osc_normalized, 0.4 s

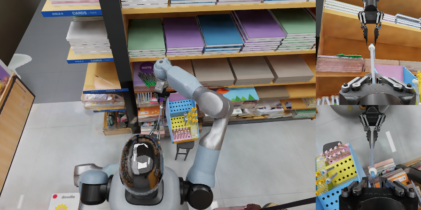R 534 -52 289, -4 0 -100, 24 97 -1, 25. L 454 -34 185, 93 -24 28, -25 -97 0, 9. Camera -141 -49 1286, 55 2 -83, 4 -100 0

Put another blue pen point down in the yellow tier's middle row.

[-0.001, 0.002, -0.001, -0.012, -0.006, 0.000, 1.00, -0.001, 0.005, -0.001, -0.002, 0.003, 0.005, 1.00]
